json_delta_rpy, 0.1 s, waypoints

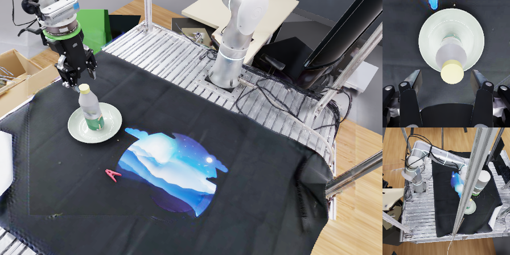R 561 -300 232, -5 4 -100, 100 2 -5, 62. Camera 919 226 800, -56 -21 -80, -50 86 12

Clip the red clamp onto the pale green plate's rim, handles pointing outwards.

{"arm": {"position": {"x": 17.1, "y": 26.2, "z": 28.6}, "rotation": {"roll": -0.6, "pitch": -0.9, "yaw": 0.1}}}
